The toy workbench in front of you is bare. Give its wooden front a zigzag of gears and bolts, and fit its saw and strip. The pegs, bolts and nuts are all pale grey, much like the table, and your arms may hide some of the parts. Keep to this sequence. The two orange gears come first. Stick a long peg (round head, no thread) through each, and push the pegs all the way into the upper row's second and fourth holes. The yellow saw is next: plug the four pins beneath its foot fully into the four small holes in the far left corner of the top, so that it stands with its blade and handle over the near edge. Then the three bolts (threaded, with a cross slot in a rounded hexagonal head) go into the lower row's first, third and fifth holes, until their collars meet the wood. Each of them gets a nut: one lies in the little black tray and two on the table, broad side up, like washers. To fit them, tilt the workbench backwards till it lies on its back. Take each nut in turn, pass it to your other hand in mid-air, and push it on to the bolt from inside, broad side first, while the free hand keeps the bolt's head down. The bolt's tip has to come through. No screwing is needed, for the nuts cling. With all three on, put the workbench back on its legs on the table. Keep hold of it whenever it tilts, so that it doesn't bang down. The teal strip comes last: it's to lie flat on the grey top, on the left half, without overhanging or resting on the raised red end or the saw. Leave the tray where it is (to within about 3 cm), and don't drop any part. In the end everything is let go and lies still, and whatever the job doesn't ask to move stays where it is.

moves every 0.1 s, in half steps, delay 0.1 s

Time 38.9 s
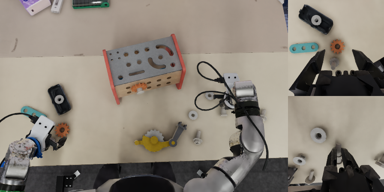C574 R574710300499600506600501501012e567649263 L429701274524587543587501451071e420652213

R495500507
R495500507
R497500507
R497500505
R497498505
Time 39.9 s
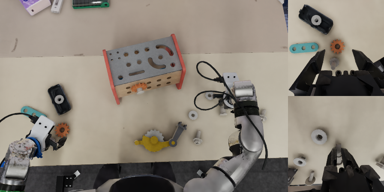C574 R574711301499600507600501501012e567649263 L429701274524587543587501451071e420652213

hold
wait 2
R502500500500500498535
R502500500500500498535
R502500500500500500524
R500500500500500500505
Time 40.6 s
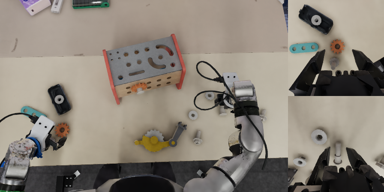C574 R574711301500600507600500501044e567649263 L429701274524587543587501451071e420652213

hold
hold
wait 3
R500478500504500499500
R500456500508500501500
R496452501523500502500
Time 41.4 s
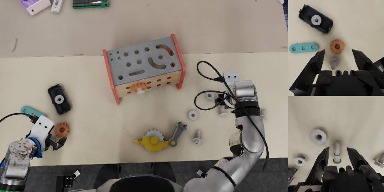C574 R575707301501600509600499501047e569649260 L429701274524587543587501451071e420652213

R496462503535500503500
R485468510545498505500
R476458528554496506500
R479460522556496505500e534478422
R482464517556498505500e526466421
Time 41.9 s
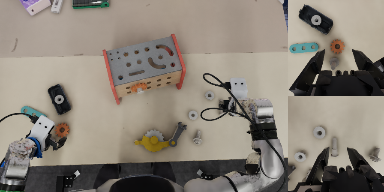C574 R576703298502594534600498500047e578647245 L429701274524587543587501451071e420652213

R480468513556496505500
R480468513558496507500
R481472507560496507500
R481472507562496506500
R480478499562498506500
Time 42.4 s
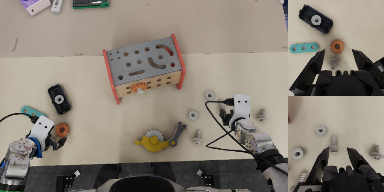C574 R576704294502580560600498500047e581639232 L429701274524587543587501451071e420652213

R485478496561498504500e507528456
R491480497545496501500e507536458
R499488492534496497500
R499488494530496495500
R502506477524500498500
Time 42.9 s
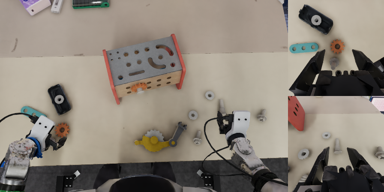C574 R574701292499553585600502500047e581642224 L429701274524587543587501451071e420652213

R502508475520498497500
R501506482512498496500
R501506482510498496500
R501508480510498498500
R502512477512500498500
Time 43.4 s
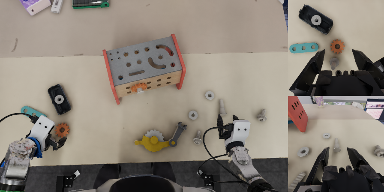C574 R575702289500543590600501500047e581649218 L429701274524587543587501451071e420652213

R500510478512498498500
R499508482508498499500
R498504488
R498504490
R499504492
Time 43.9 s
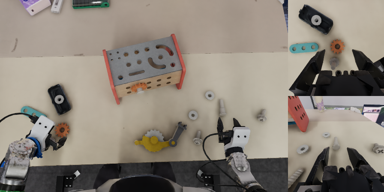C574 R575703287500537593600501500047e580652215 L429701274524587543587501451071e420652213

R499504492
R498506490
R499504492
R499502496
hold
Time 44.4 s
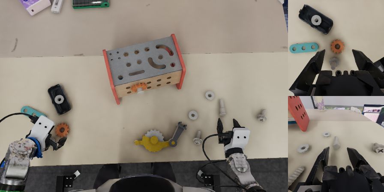C574 R575704286500537593600500500047e580653215 L429701274524587543587501451071e420652213

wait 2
R497510509 L501516504
R497516519 L502528510
R499520518 L501532508
R502522512 L499530504
R501520508 L500526502
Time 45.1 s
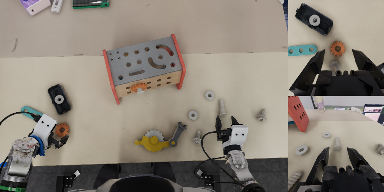C574 R574706289500537593600501500047e579656216 L429705276524587543587500451071e420654214

R500516510496498499500 L499522504
R499514508 L498520502
R501514508 L499520504
R502514510 L501518504
R502512510 L501518504
